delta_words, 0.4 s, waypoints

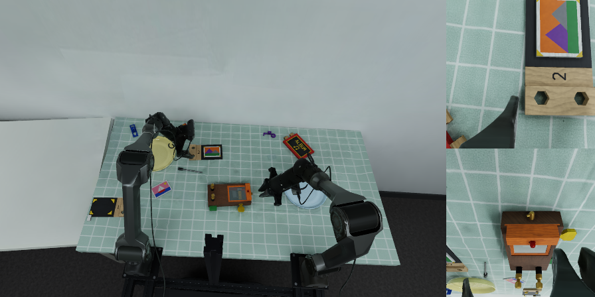R 177 929 379, -50 87 -3, 5 0 -100, 16. L -119 983 614, 50 86 2, 4 0 -100, 90. Camera 1025, 2 85 53, 100 -3 0

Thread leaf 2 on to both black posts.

R tipaway 0 open 1 L right 16 down 24 near 2 tipaway 0 open 1
